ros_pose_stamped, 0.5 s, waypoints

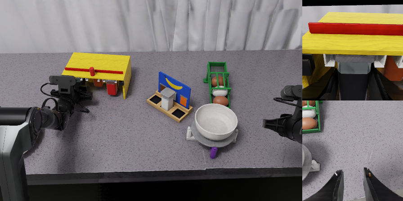R 232 -351 186, 73 -14 -66, -18 -98 0, 23. L 553 266 45, 98 -11 -15, -11 -99 0, 42. Camera -251 0 726, 72 0 -69, 0 -100 0
right_pose: {position: {x: 0.2315, y: -0.3505, z: 0.1855}, orientation: {x: 0.909, y: -0.083, z: 0.408, w: 0.039}}
right_gripper: {position: 0.0234}
left_pose: {position: {x: 0.5526, y: 0.2657, z: 0.0445}, orientation: {x: 0.757, y: -0.043, z: 0.651, w: 0.036}}
left_gripper: {position: 0.0424}

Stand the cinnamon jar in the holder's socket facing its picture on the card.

right_pose: {position: {x: 0.2316, y: -0.3505, z: 0.1855}, orientation: {x: 0.909, y: -0.083, z: 0.408, w: 0.039}}
right_gripper: {position: 0.0239}
left_pose: {position: {x: 0.5131, y: 0.2646, z: 0.0416}, orientation: {x: 0.758, y: -0.043, z: 0.649, w: 0.036}}
left_gripper: {position: 0.0412}
